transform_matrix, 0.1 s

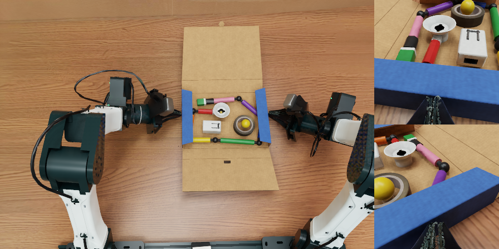R 374 -220 31, 46 80 -39, 87 -50 0, 0. L 382 61 36, 12 -91 -39, -99 -12 -3, 0. Camera 20 33 895, 36 0 -93, -3 -100 -1
right matrix: 0.189 0.867 0.460 0.374 0.338 -0.498 0.799 -0.220 0.922 0.005 -0.388 0.031; gripper: 0.000
left matrix: 0.016 -0.992 0.125 0.382 -0.394 -0.121 -0.911 0.061 0.919 -0.035 -0.393 0.036; gripper: 0.000

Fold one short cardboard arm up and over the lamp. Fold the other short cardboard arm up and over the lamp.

right matrix: 0.181 0.880 0.439 0.365 0.318 -0.475 0.820 -0.211 0.931 -0.008 -0.366 0.035
left matrix: 0.030 -0.995 0.090 0.372 -0.379 -0.095 -0.920 0.054 0.925 -0.006 -0.380 0.036
